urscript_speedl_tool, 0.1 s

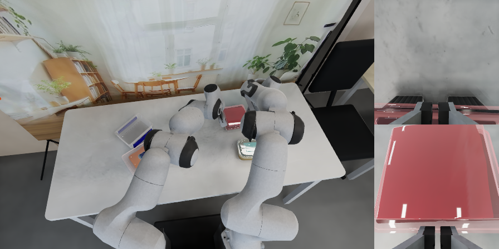R 357 1123 821, -31 95 -7, -16 2 99, 5. L 186 1124 795, 30 95 3, -17 3 98, 6. Camera 1182, -2 83 55, 100 2 0

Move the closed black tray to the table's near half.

speedl(in_tool([0.000, 0.000, 0.000, 0.00, 0.00, 0.00]), a=5) # right
rq_move(230) # right
speedl(in_tool([0.000, 0.000, 0.000, 0.00, 0.00, 0.00]), a=5) # left
rq_move(233) # left
